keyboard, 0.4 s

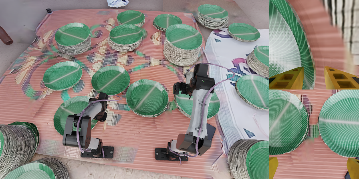R 289 683 460, 1 89 46, 100 2 -6, 94. L -249 945 402, -27 96 5, 94 28 -21, 27. Camera 982, 0 82 57, 100 0 0

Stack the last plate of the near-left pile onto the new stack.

L> x27
